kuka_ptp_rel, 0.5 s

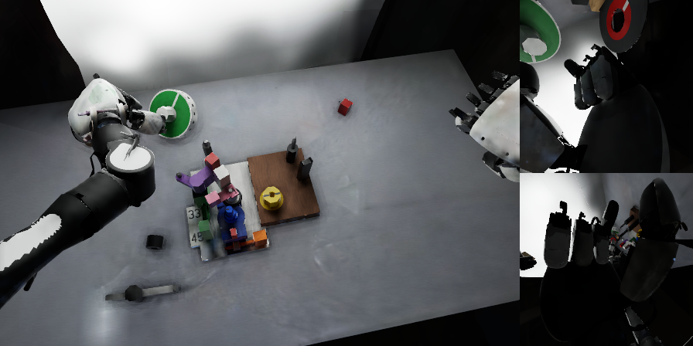R joints -55 -17 47 -12 40 -67, 421 -340 219, 19 19 -96, -82 -51 -26, 34, tips 43 104 69, 46 44 74, 27 74 4, 40 74 -9, 51 73 -27. L joints 26 -85 91 87 61 -78, 629 171 112, 67 -64 -38, 71 70 8, 37, tips 34 -105 71, 35 -42 72, 12 -75 5, 24 -77 -10, 38 -77 -26. Camera 224 18 640, 42 -7 -90, -16 -99 0

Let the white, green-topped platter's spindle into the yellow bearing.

R: GRIP(40.0)
L: PTP_REL {A1 1.38, A2 -1.90, A3 1.92, A4 0.07, A5 1.45, A6 -2.02}
L: GRIP(43.1)
